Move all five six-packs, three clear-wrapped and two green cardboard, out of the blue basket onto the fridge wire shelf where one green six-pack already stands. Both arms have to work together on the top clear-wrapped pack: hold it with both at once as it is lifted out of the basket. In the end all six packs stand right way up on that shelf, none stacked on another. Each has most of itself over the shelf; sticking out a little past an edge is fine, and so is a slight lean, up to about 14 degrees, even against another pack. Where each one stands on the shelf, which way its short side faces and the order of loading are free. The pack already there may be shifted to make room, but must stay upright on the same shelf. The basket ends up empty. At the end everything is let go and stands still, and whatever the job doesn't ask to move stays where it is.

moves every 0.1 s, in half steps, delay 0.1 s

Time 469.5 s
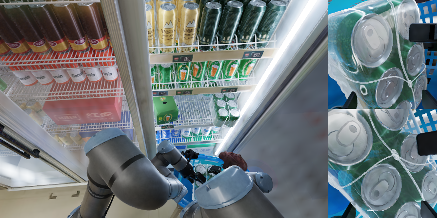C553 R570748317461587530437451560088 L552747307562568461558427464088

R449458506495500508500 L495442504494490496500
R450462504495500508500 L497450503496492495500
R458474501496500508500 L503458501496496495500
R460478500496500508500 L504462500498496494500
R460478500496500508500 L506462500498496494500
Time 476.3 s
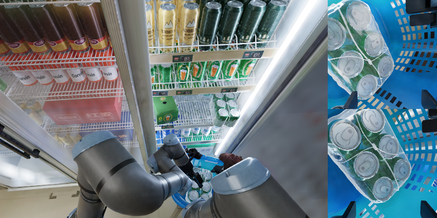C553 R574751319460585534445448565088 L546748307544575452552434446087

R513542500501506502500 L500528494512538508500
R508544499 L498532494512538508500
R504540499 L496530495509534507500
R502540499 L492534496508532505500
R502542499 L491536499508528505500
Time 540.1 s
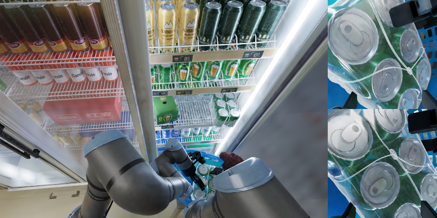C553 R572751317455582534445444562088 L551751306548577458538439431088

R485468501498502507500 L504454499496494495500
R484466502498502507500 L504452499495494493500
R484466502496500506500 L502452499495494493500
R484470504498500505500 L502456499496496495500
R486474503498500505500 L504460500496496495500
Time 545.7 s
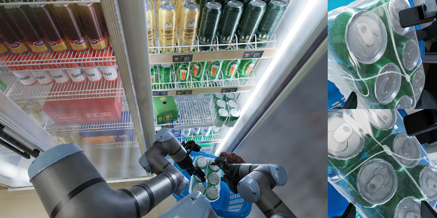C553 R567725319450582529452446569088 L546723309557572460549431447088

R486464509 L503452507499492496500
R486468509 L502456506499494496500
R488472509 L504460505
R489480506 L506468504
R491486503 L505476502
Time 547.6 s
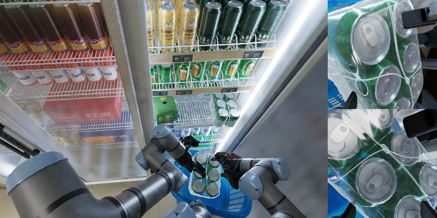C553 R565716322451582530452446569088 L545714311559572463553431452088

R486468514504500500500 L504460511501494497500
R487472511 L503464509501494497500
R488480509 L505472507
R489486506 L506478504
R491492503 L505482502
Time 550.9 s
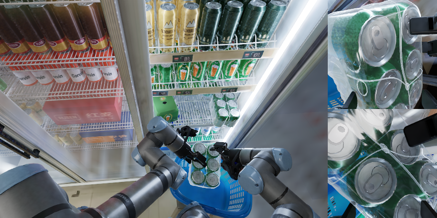C553 R563702330453581535449443564088 L544701319563574475561433458088

R490472531 L505466526509490497500
R491476527 L505468524509492497500
R491480522502500499500 L505472519507494497500
R492486518 L506476515507496495500
R492488514 L506478511505498496500
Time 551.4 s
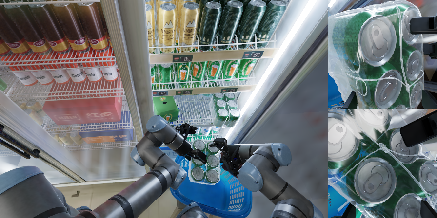C553 R562699333455582536448443564088 L544699322564575480563435458088

R492490512 L505480509505498496500
R493492509 L507480506505498496500
R493492509 L507482506505498496500
R493494509 L507482506505498496500
R493494509 L507484506
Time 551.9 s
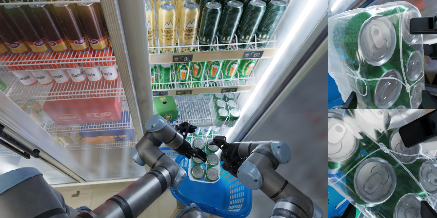C553 R562698335455582536448443564088 L544698324564575482564435458088

R493494509 L506484504
R493494509 L506484504
R493494509 L506484504503500497500
R493492509 L506484504
R493492509 L507484506505498496500
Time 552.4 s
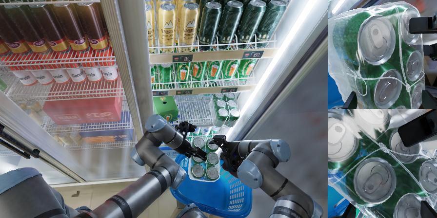C553 R562697336455582536448443564088 L544697324564575484564436458088

R494494507 L506484504
R493494505 L508484504
R493496503 L506486500
R493496503 L506488498
R494498502 L506488498
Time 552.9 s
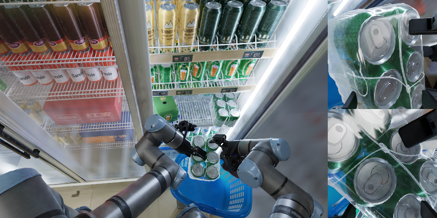C553 R562697337455582536448443564088 L544696325565575486565436458088

R494498502 L507488497
R494498502 L507488497
R494498502 L507488497
R494496502 L507488497
R494494507 L506486500
R493492511502500499500 L506484504505500496500
R492490518 L506482511507498495500
R491488521 L507480514509496497500
R491488522 L508480516509494497500
R492490518 L507480512507496495500
R492490518 L509482512507496495500
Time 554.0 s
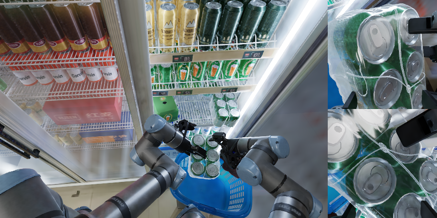C553 R562696339456582536447444563088 L544696327565575489566437458088

R492490518500500500500 L508482510507496495500
R492490518 L508482510507496495500
R491492516 L508482510507496495500
R493492515 L508482510505496496500
R492492514 L507484508505498496500
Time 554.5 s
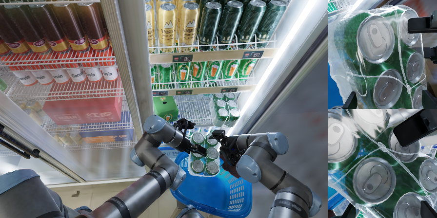C553 R562695342457582537447444563088 L544695330566575493567438458088

R492494514 L507484508505498496500
R492494512 L508484505505498496500
R493494511500500500500 L508484505505498496500
R493494509 L508484505
R493494509 L508484504
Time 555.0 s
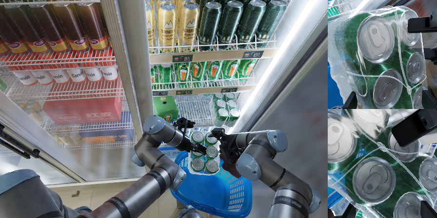C553 R561694343457583536447444564088 L544694331566575496567439459088

R493494509 L508484504505500496500
R493494509 L508484504
R493494509 L508484504505498496500
R493496509 L508484504
R493496509 L508486504
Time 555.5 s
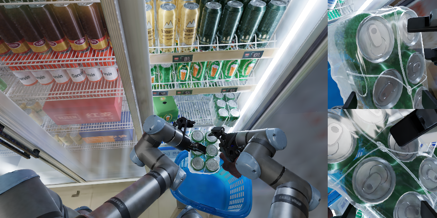C553 R561693345458583536446445564088 L544694332566575498568439459088

R493496509 L508486504
R493496509500500500500 L508486504503498497500
R493496509 L508486504
R492496507 L508486504
R493496505 L509486501
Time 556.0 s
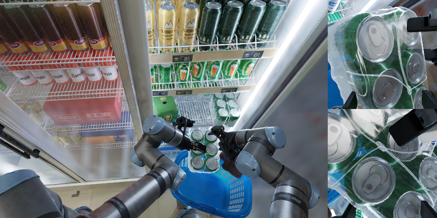C553 R561693346458583536446445564088 L544693333566575500568440459088

R493496503 L508486499
R494496502 L508486499
R494496502 L508486499
R494498500 L508486499
R494498500 L508488499
R494498500 L507488497
R494498500 L507488497
R493496505 L510486503505500496500
R493496509 L509484507505498496500
R494494517500498500500 L509484514507496495500
R491492522 L508484516507494495500
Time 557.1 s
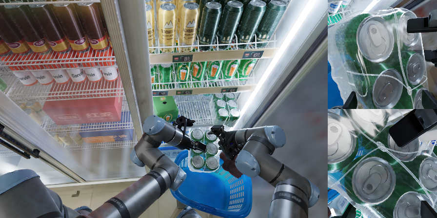C553 R561693347458583536446445564088 L544693334566575501569440460088

R492492524 L509484518507494495500
R492492520500500500500 L509486514507494495500
R492494518502500499500 L509486512505494496500
R492494518 L509486512505494496500
R491494516502500499500 L509486512505496496500
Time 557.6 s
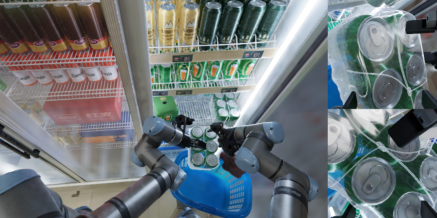C553 R561692350459584536445446564088 L544692337567574506570440461088

R491494516 L509486512505496496500
R491494516500498500500 L508488510505496496500
R492494514 L508488510505496496500
R492494514 L510488509505496496500
R492496512 L509488507505498496500
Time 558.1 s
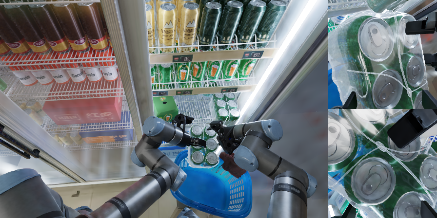C553 R561692352460584537445446563088 L544692339567574510571441462088

R492496512500500500500 L509488507
R492496512 L508488505503498497500
R491496510 L508488505
R491496510 L508488505503498497500
R493496509 L508488505
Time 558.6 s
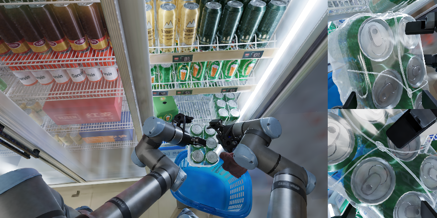C553 R561691353461584536444447564088 L544691341567574512572441463088

R493496509500498500500 L508488505505498496500
R493496509 L510488505
R493496509 L510488505
R493496509 L510488503503498497500
R493496509 L508488504
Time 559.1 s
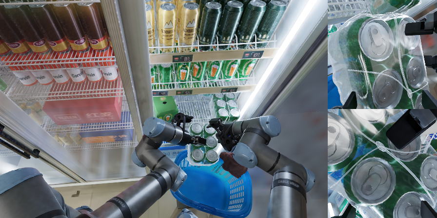C553 R561691355461585536444447563088 L544691342567573514572441463088

R493496509 L508488504503498497500
R492496507 L507490502
R491496505 L509490501
R493498503 L508490499
R492498501 L507490497
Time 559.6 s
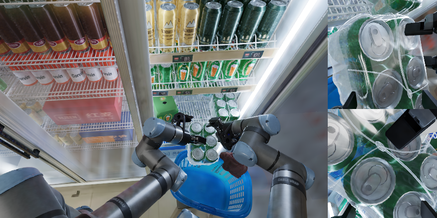C553 R561691356461585536444447563088 L544691343567573516573442464088

R492498501 L507490497
R492498501 L507490497
R492498501 L507490497
R492498501 L507490497
R492498501 L507490497
R491496505 L509490501503500497500
R491496510500498500500 L508490505505498496500
R491494516 L509488512505494496500
R491494521 L508488516507492495500
R491494522499498498500 L509488518507492495500
R492494520 L509488514507494495500
